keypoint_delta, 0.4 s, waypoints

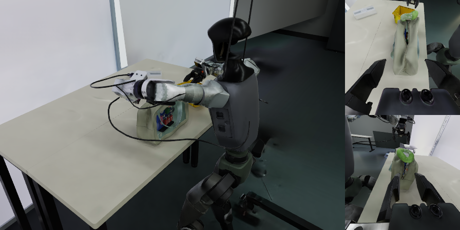R 74 597 1284, -64 11 -76, -77 -11 63, 30. L -101 559 1046, 38 64 67, 87 0 -49, 83. Camera 760, 0 52 86, 100 0 0

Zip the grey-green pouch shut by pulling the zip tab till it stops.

done
